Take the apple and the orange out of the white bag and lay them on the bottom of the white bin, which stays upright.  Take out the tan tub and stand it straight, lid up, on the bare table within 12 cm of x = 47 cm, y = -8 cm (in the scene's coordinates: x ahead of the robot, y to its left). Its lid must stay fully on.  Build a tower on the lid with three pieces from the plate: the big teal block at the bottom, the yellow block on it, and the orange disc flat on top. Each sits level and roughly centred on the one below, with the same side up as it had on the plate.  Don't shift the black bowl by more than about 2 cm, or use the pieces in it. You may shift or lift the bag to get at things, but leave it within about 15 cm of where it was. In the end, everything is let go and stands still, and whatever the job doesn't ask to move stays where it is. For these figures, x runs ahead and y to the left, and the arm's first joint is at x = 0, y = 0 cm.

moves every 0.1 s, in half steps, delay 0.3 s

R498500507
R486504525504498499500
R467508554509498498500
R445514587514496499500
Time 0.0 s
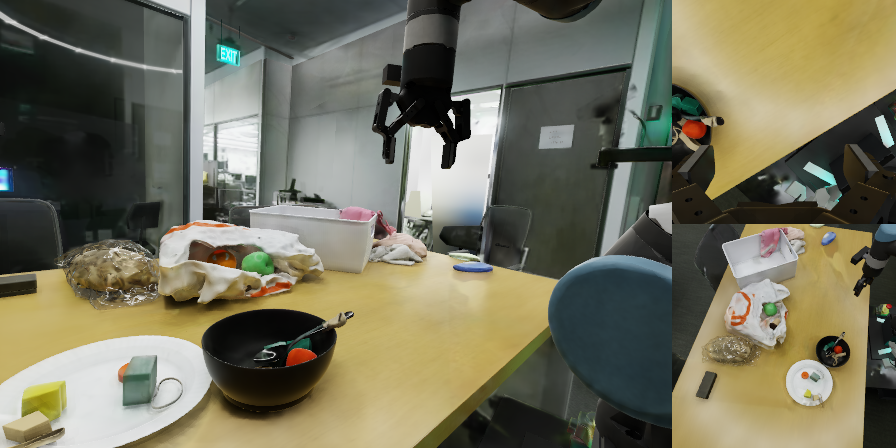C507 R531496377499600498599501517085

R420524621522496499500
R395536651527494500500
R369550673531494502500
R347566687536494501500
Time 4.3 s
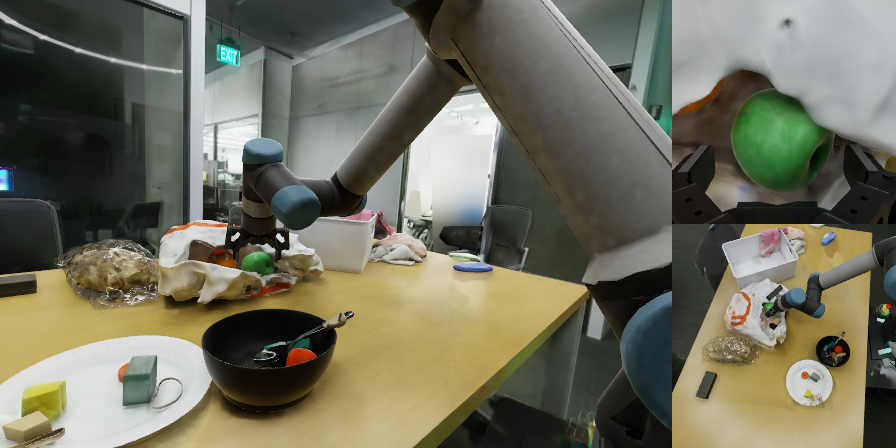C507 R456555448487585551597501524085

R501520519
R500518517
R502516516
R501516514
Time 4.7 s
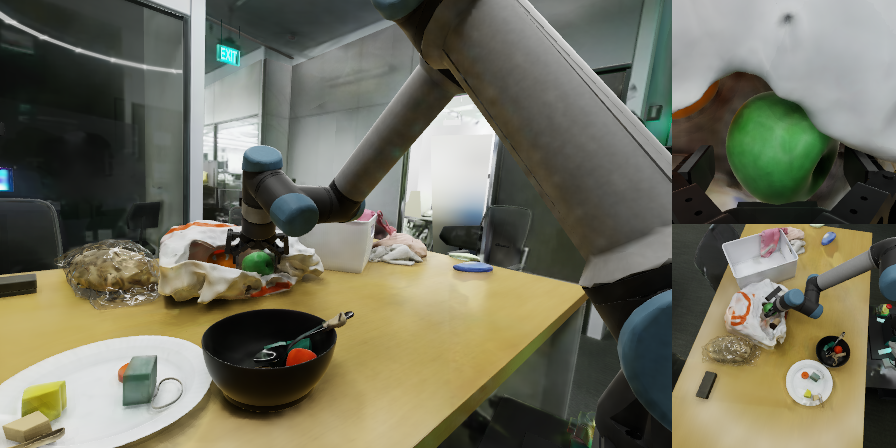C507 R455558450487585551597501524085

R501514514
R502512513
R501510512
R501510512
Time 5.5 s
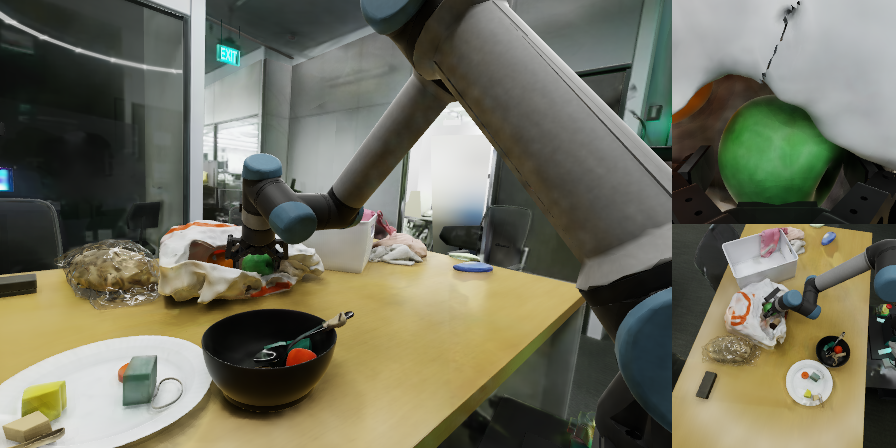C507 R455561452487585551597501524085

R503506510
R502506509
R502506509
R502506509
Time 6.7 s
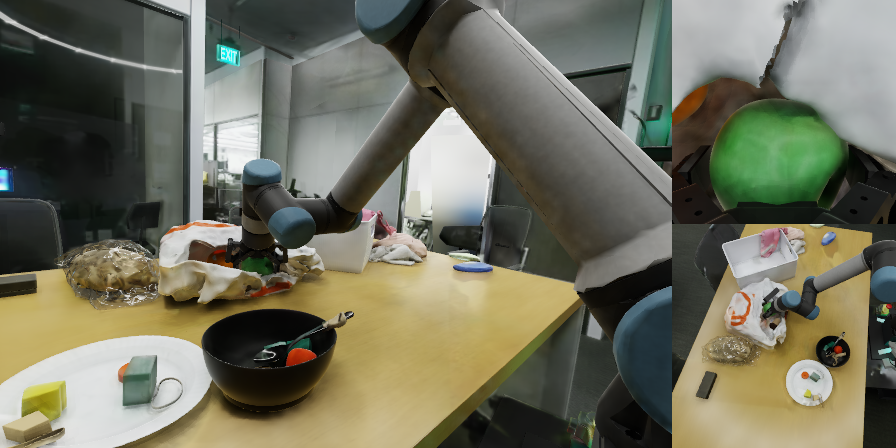C507 R454564454487585551597501524085

R502500503
hold
hold
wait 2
R500500500499500498460
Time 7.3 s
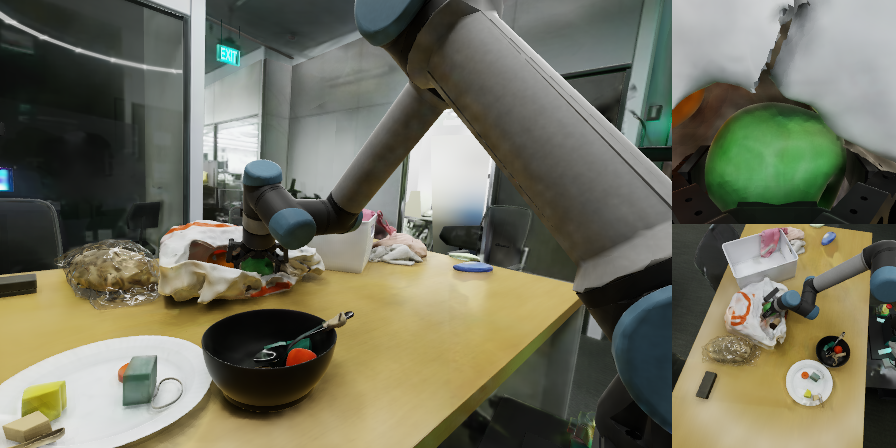C507 R454564455487585551597501524085

R500500500499500498460
R500500500499500498460
hold
R500500500500500500460
R500498500500500500460
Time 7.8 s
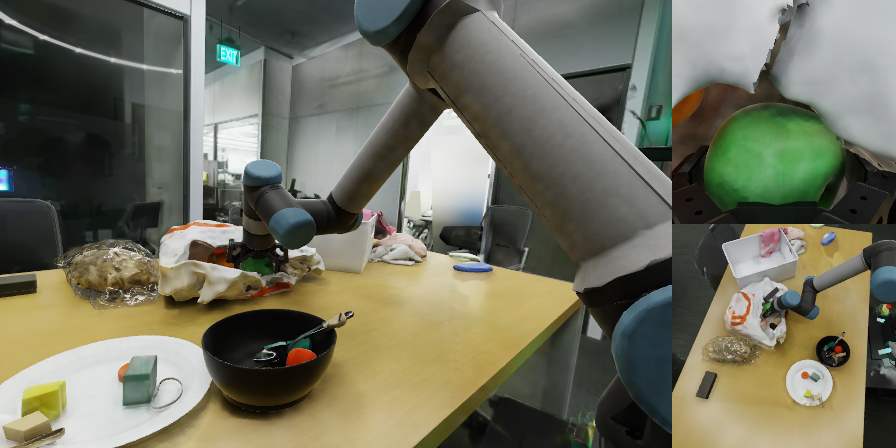C507 R455564455487585551597500524074

R500498500500500500460
hold
hold
hold
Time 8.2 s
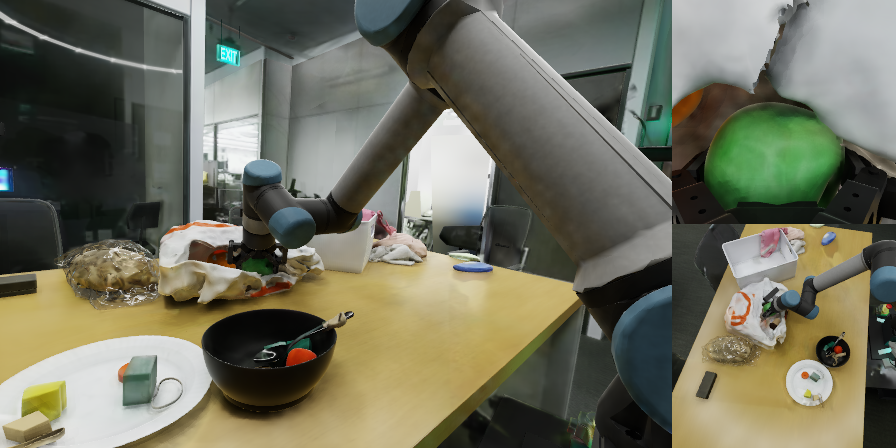C507 R455564455487585551597500524073

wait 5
R497478485
R493424450
R492360402
R499306357
R501334373
R511332363
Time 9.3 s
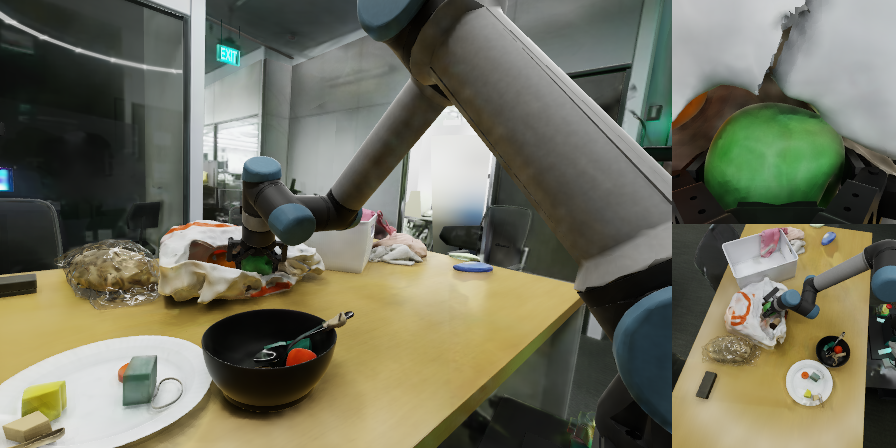C507 R454559452487585551597500524073

R514366383
R513406413
R509442441
R507472465
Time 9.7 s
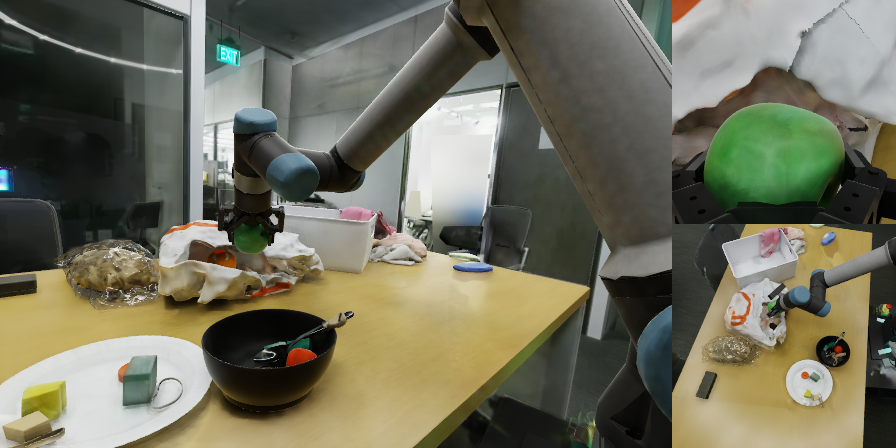C507 R454540438487585551597500524073

R503488480
R502498489
R501502494
R500504497
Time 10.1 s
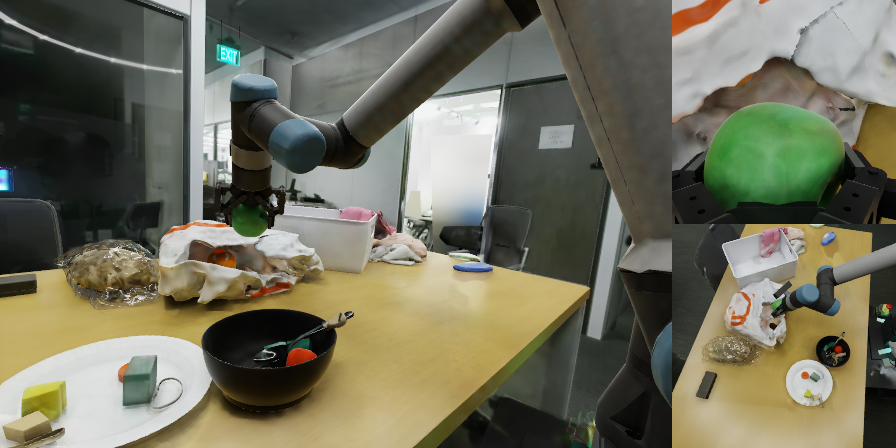C507 R455530430487585551597500524073

hold
hold
hold
hold
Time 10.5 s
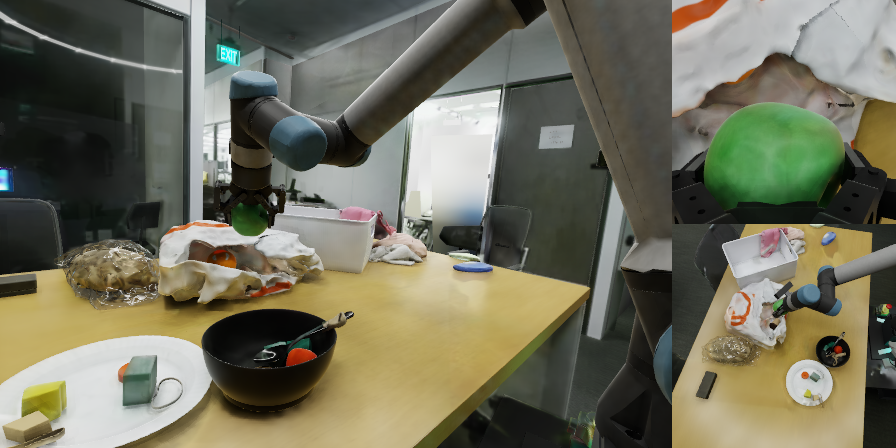C507 R456530429487585551597500524073

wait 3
R497500510
R492496530498496497490
R485490561495492494490
R479482600493486490490
R477474638489480488490
R479464674487474485490
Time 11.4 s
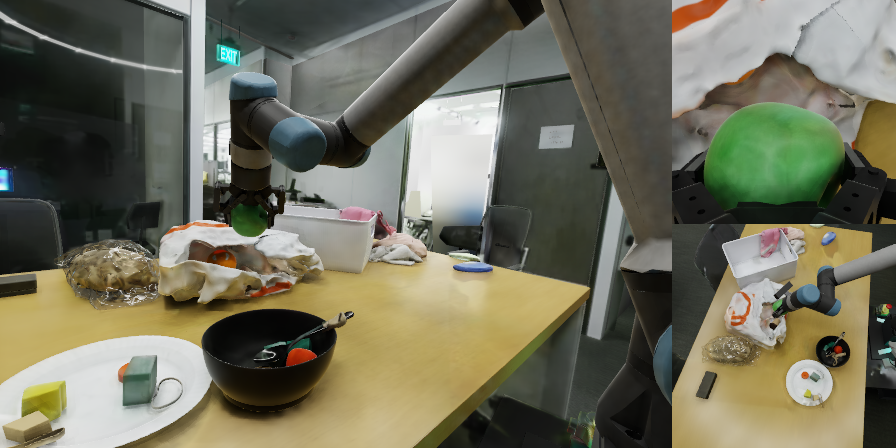C507 R455530430488585551597500525073

R487456705484468485490
R501450730481464484490
R517444746481460487490
R520454693486470491490
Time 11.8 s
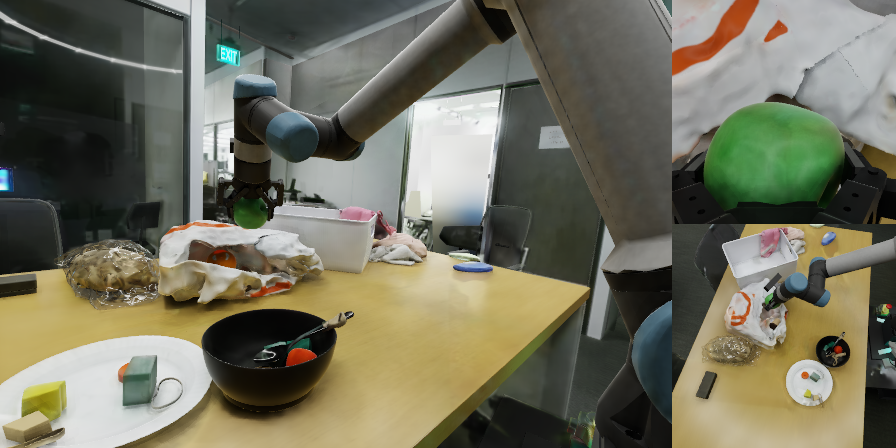C507 R452527444488588546595496532073

R536452694485468493490
R553448694485468493490
R572444703485464496490
R589440705484462499490
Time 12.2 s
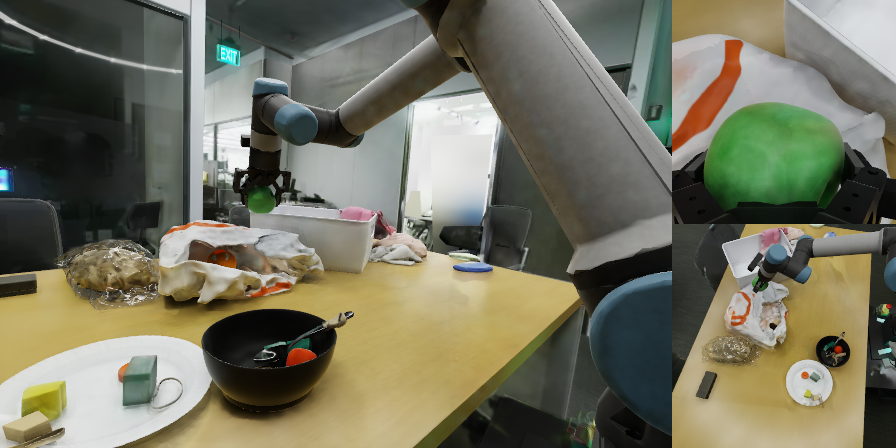C507 R453522471487592538589494546072

R599440693486462501490
R602444673488466501490
R599450645490470503490
R587460615492476503490
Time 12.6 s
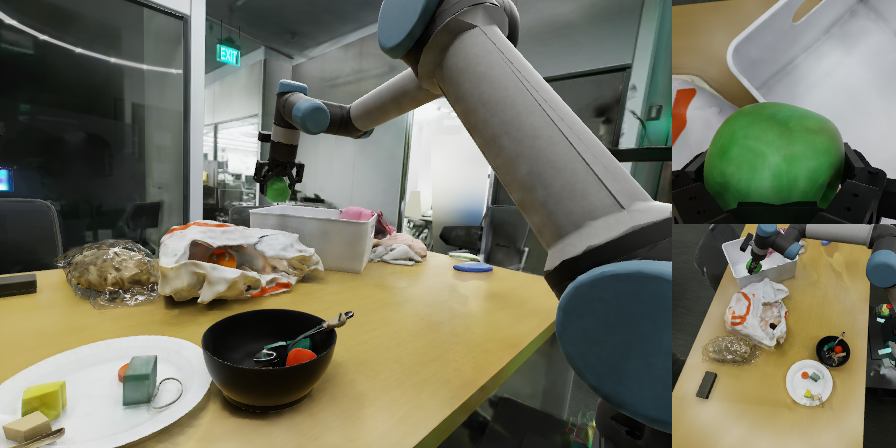C507 R460516495484594530581495559072

R568470582495482504490
R546480553497488502490
R527488530498494501490
R515494517
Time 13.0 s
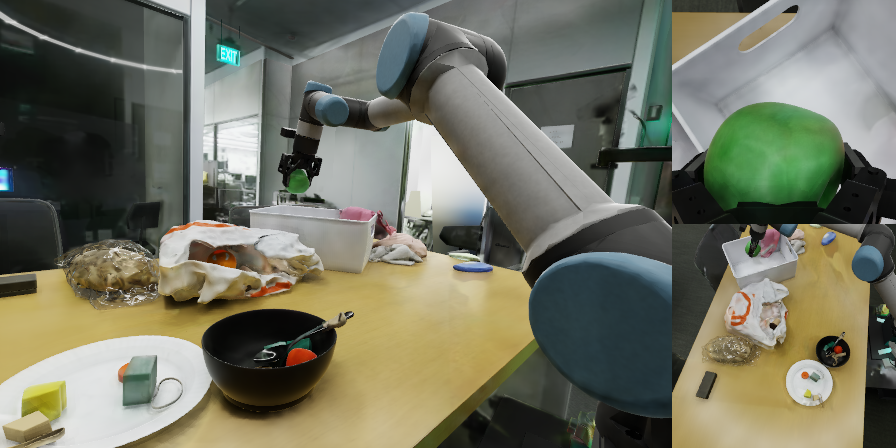C507 R471510513480595523573499569072

R509496508
R505498504
R504498502
hold
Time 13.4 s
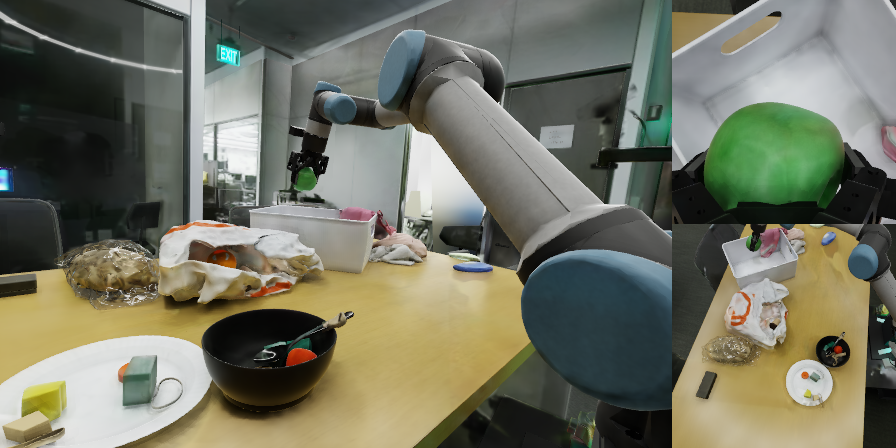C507 R475508518478595521570500571072

hold
hold
hold
hold
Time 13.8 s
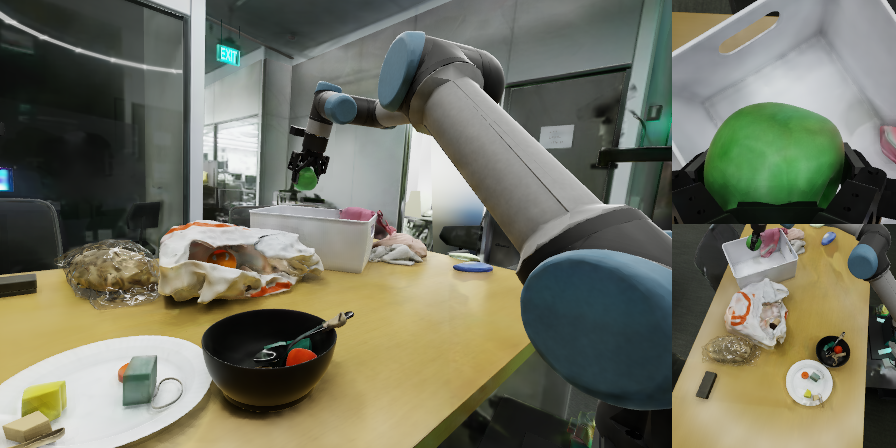C507 R476508518478595521570500571072

R500524507
R502586523
R504670539
R511754549
R511724539
R518754531
R523750518
R523718511
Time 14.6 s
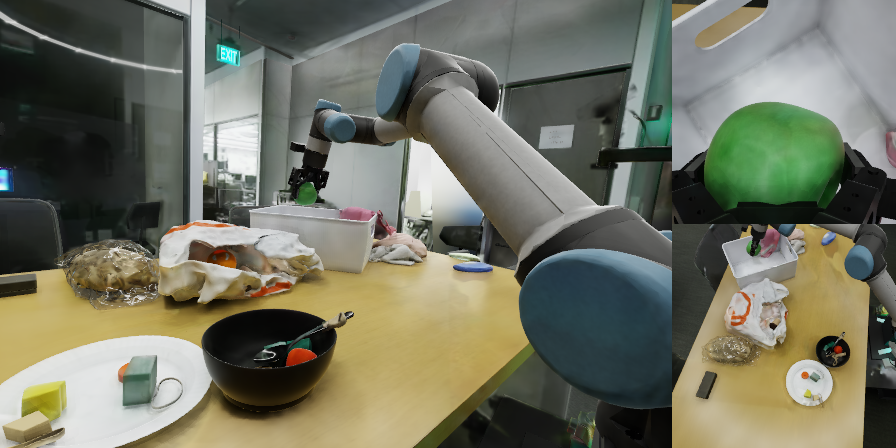C507 R476524522478595522570500571072

R518662504
R512604499
R508558497
R505530496
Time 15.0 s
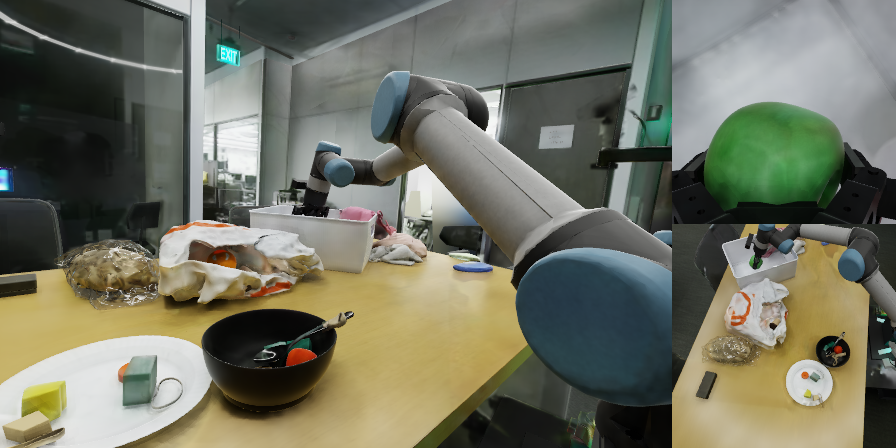C507 R478552526478595522570500571072

R502516496
R502510496
R500508497
R500504497
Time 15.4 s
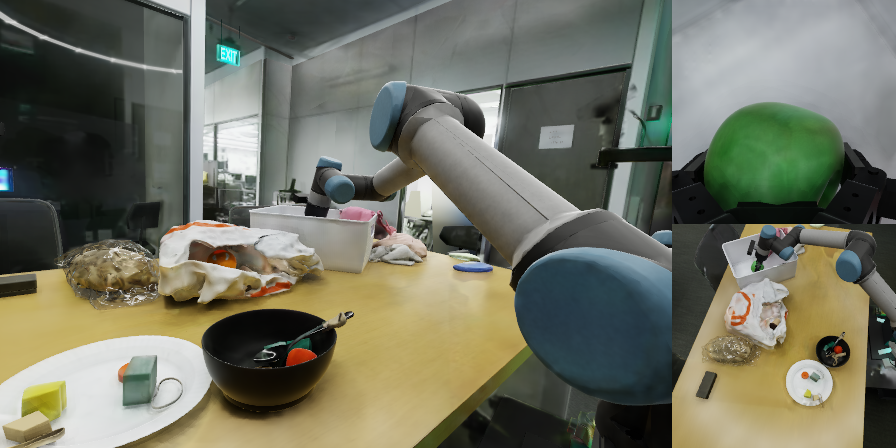C507 R479561526478595522570500571072

hold
hold
hold
hold
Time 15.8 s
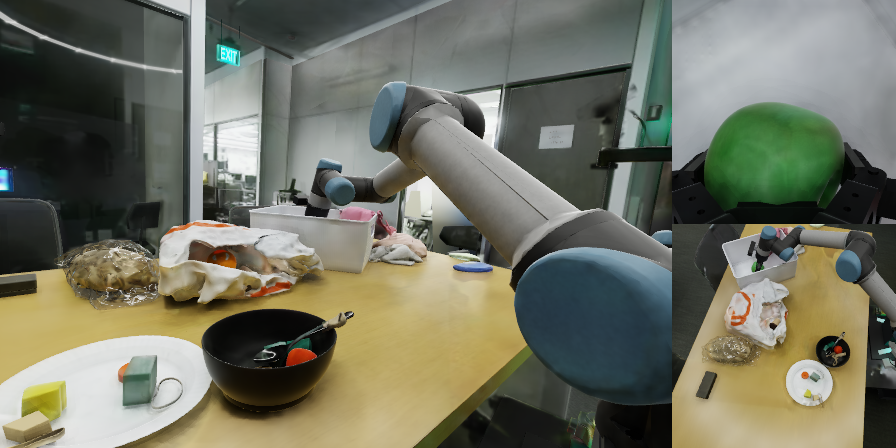C507 R479562525478595521570500571072

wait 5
R498496501500500500514
R500496503500500500513
R500496503501500502513
R500498503501500502513
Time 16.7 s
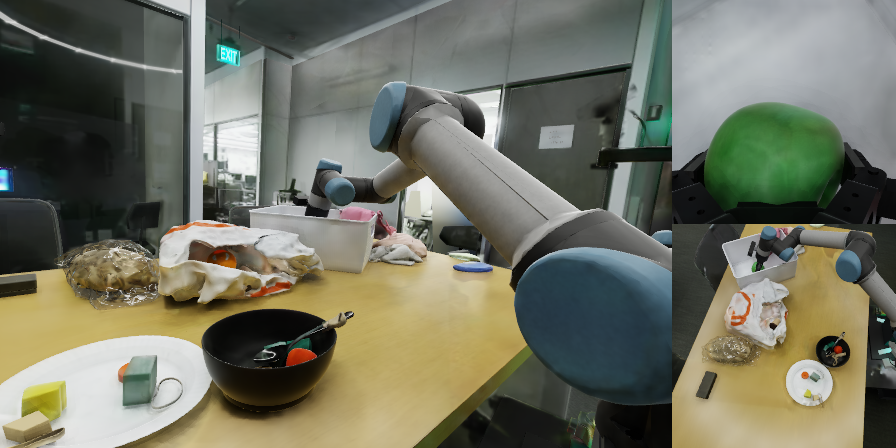C507 R480562525478595521570500571072

R500500500501500502508
hold
hold
hold
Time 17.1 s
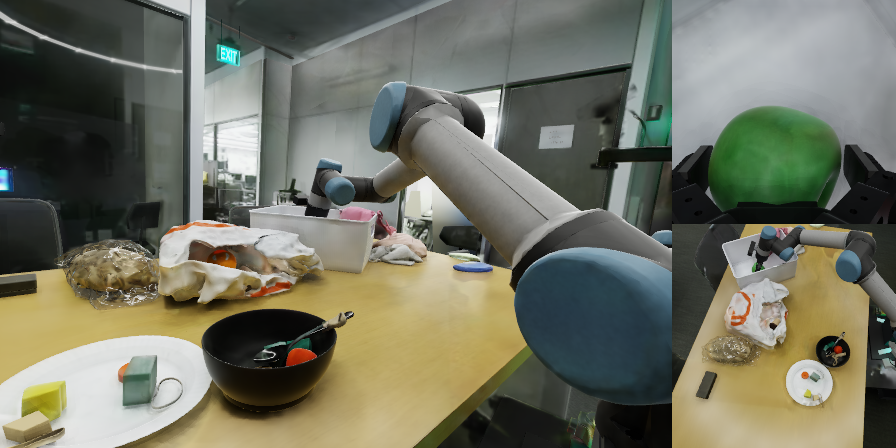C507 R479562525478595521570500571085

hold
hold
hold
hold
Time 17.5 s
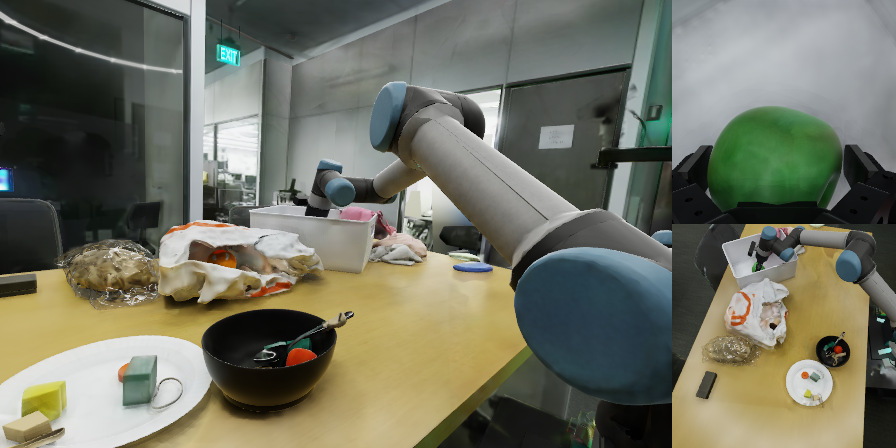C507 R479562525477595522570500571085

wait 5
R497474502
R487406502
R478314497
R470224482
R473258480
R476224461
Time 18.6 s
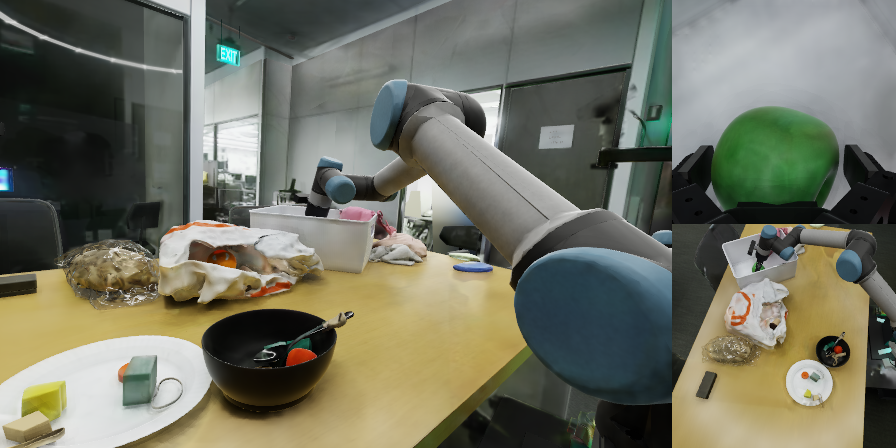C507 R479559525478595521570500571085

R482296466
R486286453
R490318455
R491364464
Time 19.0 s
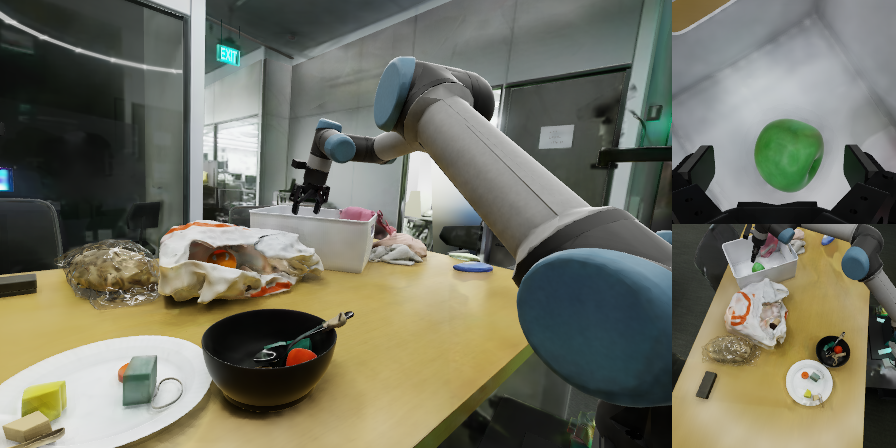C507 R477525523478595521570500571085

R493410473
R494450485
R493474490
R494486495
